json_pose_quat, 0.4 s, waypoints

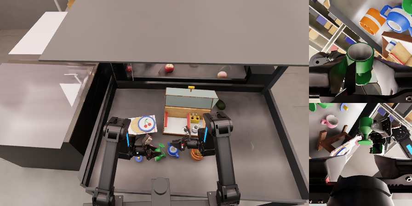R 323 -68 218, 20 95 -25, -55 32 77, 63. L 289 21 177, 3 -95 -30, 76 22 -61, 40. Camera -84 30 1219, 57 0 -82, -3 -100 -2
{"right": {"position": [0.323, -0.068, 0.218], "rotation": [0.253, -0.174, 0.772, 0.557], "gripper": 0.063}, "left": {"position": [0.289, 0.021, 0.177], "rotation": [0.260, 0.328, 0.735, -0.533], "gripper": 0.040}}

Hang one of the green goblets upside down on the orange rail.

{"right": {"position": [0.322, -0.068, 0.218], "rotation": [0.253, -0.174, 0.772, 0.556]}, "left": {"position": [0.300, 0.006, 0.180], "rotation": [0.265, 0.331, 0.707, -0.566], "gripper": 0.027}}
